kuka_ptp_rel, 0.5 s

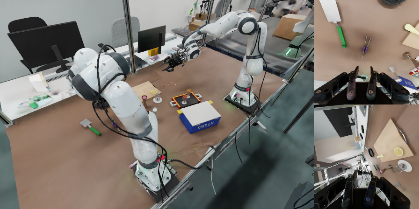R joints 37 13 -2 -123 127 137 -36, 519 -35 269, 34 90 -26, -41 -11 -91, 45. L joints 51 19 -50 -118 7 102 -18, 443 526 179, -46 -10 -88, 23 -97 -1, 40. Camera -352 753 964, 55 -46 -70, -64 -77 0

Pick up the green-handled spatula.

R: GRIP(44.8)
L: PTP_REL {A1 2.52, A2 1.46, A3 3.48, A4 0.05, A5 2.71, A6 1.89, A7 3.54}
L: GRIP(40.0)
